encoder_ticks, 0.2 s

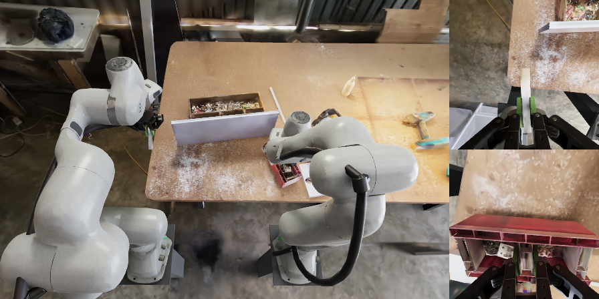R joints 3 -5 2 -162 -1 155 -110, 354 -274 78, -4 -1 -100, 89 45 -4, 23. L joints -1 -38 -3 -146 -2 107 -11, 345 276 345, 0 0 -100, 16 -99 0, 13. Camera -186 10 1229, 46 -1 -89, 1 -100 2
2080,1995,2073,203,2031,3814,801,23,2033,1610,2015,389,2022,3265,1925,13

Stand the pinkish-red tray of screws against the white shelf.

2155,1896,2100,171,2061,3778,698,0,2033,1610,2015,389,2022,3265,1925,0
